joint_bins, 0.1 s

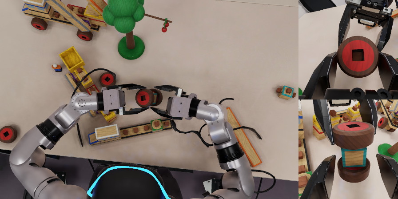R joints -36 -42 19 -6 16 9 58, 304 -31 110, 25 90 -36, 92 -10 37, 53. L joints -48 58 -45 -6 -45 -1 -39, 296 4 130, 24 -94 -26, -95 -17 -25, 51. Camera 75 -31 917, 27 2 -96, 9 -100 0

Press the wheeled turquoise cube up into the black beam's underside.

127 129 129 129 127 129 127 156 128 128 128 128 128 128 128 33
